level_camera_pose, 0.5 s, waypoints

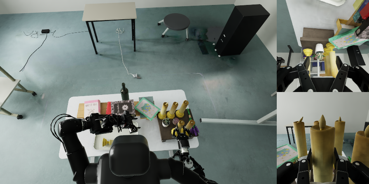R 305 1086 394, -3 0 100, 100 1 3, 41. L -3 1091 409, 67 70 25, -29 -6 96, 69. Camera 1383, 0 85 53, 100 0 0
R576772348497500600600501503041 L499773352567570525471494596069

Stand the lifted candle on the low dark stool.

R576776349497500600600501503062 L499773352567570525471494596070
